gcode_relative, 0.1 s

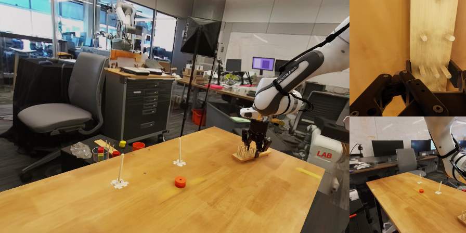R 596 -274 18, 0 -3 -100, -98 22 0, 52. Camera 291 578 401, 66 -69 -30, -68 -72 13

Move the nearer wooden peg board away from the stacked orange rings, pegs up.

G91 G1 X0.0 Y0.0 Z0.0 A0.0 B0.0 C0.0 S11.7
